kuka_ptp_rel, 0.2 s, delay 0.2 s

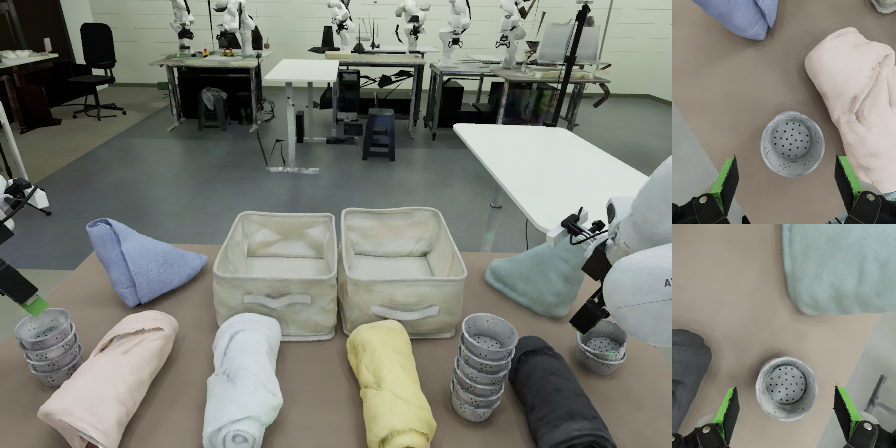R joints -4 -29 1 -163 -18 158 -22, 442 -442 111, 43 -12 -89, 51 -78 35, 87. L joints -8 -44 21 -161 3 133 38, 378 450 156, 30 -18 -94, -51 -86 0, 87. Camera -103 -22 562, 88 2 -48, 3 -100 2

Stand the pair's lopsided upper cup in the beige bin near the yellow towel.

R: PTP_REL {A1 -0.26, A2 1.52, A3 -0.98, A4 -0.41, A5 -0.77, A6 1.82, A7 -1.69}
